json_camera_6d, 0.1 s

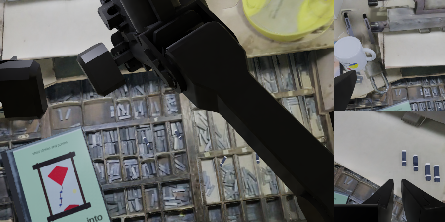R -50 -109 707, -35 -24 91, 83 -53 18, 8. L -226 -53 571, -2 -50 86, 100 -5 0, 86. Camera 797, 0 -33 -94
{"right": {"position": [-0.050, -0.109, 0.707], "rotation": [-0.438, -0.813, -0.384, 0.828, -0.531, 0.180], "gripper": 0.008}, "left": {"position": [-0.226, -0.053, 0.571], "rotation": [-0.041, -0.864, -0.503, 0.999, -0.046, -0.002], "gripper": 0.086}}

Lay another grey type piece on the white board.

{"right": {"position": [-0.046, -0.100, 0.700], "rotation": [-0.419, -0.807, -0.415, 0.832, -0.525, 0.180], "gripper": 0.009}, "left": {"position": [-0.226, -0.053, 0.571], "rotation": [-0.041, -0.863, -0.504, 0.999, -0.046, -0.002], "gripper": 0.086}}
